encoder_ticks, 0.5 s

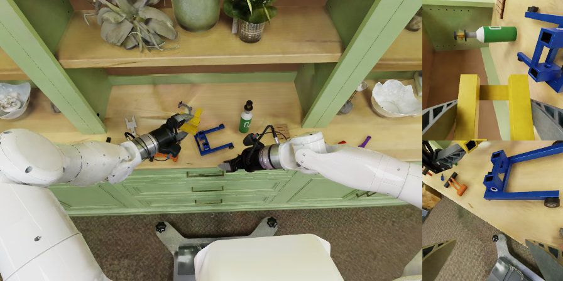R joints -11 -29 -14 -110 113 27 -5, 413 -25 63, 25 66 -71, 49 -72 -49, 87. L joints -20 -57 82 -91 -9 -10 54, 554 112 121, 62 -74 -26, -12 23 -96, 71. Camera 85 53 809, 50 -2 -87, -5 -100 0
1918,1716,1883,793,3332,2359,1996,87,1825,1395,2984,1015,1951,1937,2665,71

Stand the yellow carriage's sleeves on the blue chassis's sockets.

1918,1716,1883,793,3332,2359,1996,87,1822,1349,3021,1051,2078,2058,2716,30
